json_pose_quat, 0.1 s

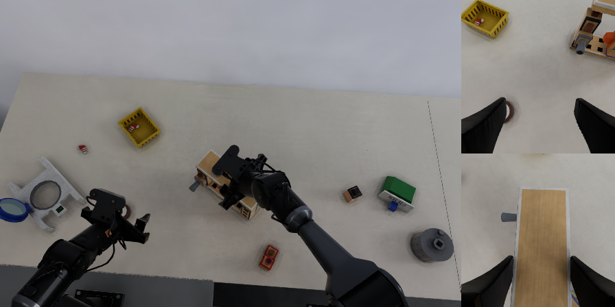R 340 -27 150, 32 41 -85, 82 -57 3, 63. L 235 217 162, 58 -20 -79, -33 -95 0, 76. Camera 71 -36 966, 39 2 -92, 6 -100 0
{"right": {"position": [0.340, -0.027, 0.150], "rotation": [0.113, -0.852, -0.448, -0.246], "gripper": 0.063}, "left": {"position": [0.235, 0.217, 0.162], "rotation": [0.052, 0.933, -0.157, 0.320], "gripper": 0.076}}

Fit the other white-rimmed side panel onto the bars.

{"right": {"position": [0.341, -0.028, 0.144], "rotation": [0.114, -0.855, -0.445, -0.239], "gripper": 0.023}, "left": {"rotation": [0.052, 0.933, -0.156, 0.320]}}
